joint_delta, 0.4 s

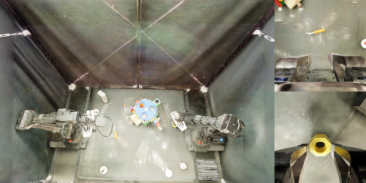R joints -32 -13 61 0 40 119, 99 -302 20, 1 1 -100, -87 -50 -1, 36. L joints 0 -38 27 0 84 0, 3 255 275, 0 -29 -96, -100 0 0, 30. Camera -223 0 1250, 44 0 -90, 2 -100 1

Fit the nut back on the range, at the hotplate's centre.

R503405462500597363464 L500500500500500500499
